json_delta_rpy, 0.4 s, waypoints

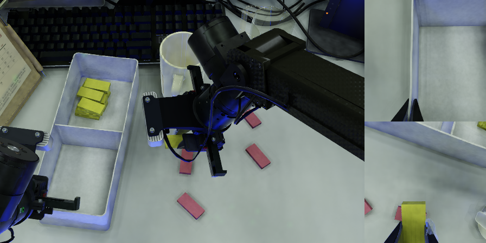R 333 -35 89, 5 41 -91, 98 17 13, 19. L 260 189 60, 56 -8 -83, -14 -99 0, 2. Camera -5 -5 711, 51 -4 -86, -1 -100 4

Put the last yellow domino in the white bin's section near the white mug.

{"right": {"position": {"x": 71.7, "y": 118.3, "z": 24.0}, "rotation": {"roll": 4.9, "pitch": 3.7, "yaw": -19.5}, "grip": 0.08}, "left": {"position": {"x": -0.1, "y": 0.1, "z": -0.1}, "rotation": {"roll": 0.1, "pitch": 0.0, "yaw": -0.1}, "grip": 0.00}}
